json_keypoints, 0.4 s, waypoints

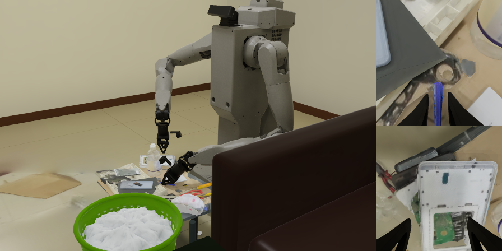R 343 -247 89, -1 1 -100, 57 82 1, 66. L 472 -33 14, 42 -56 -72, -80 -60 0, 23. Camera 1373 1485 967, -54 -77 -34, -82 57 0
{"right": {"points": [344.3, -248.1, 209.4, 318.9, -282.0, 89.2, 367.9, -211.4, 89.6]}, "left": {"points": [421.5, 34.1, 100.0, 454.7, -45.5, 13.9, 488.9, -19.7, 13.8]}}

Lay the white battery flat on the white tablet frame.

{"right": {"points": [336.7, -222.2, 210.1, 310.9, -270.2, 90.0, 369.2, -177.3, 90.4]}, "left": {"points": [418.8, 41.2, 119.7, 435.4, -51.1, 33.7, 502.8, 0.0, 33.5]}}
